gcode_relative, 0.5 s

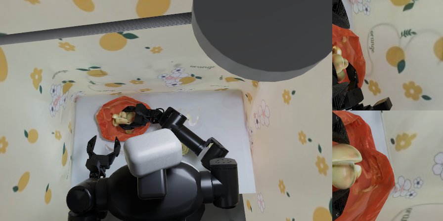R 398 200 65, 16 89 -42, 97 -22 -10, 78. L 269 236 232, 96 -12 -26, -13 -99 -1, 92. Camera 6 -47 1377, 30 -1 -95, -7 -100 -1

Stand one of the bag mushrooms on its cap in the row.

T1 G91 G1 X-12.2 Y-0.9 Z32.1 A0.1 B0.1 C-0.2 S63.4
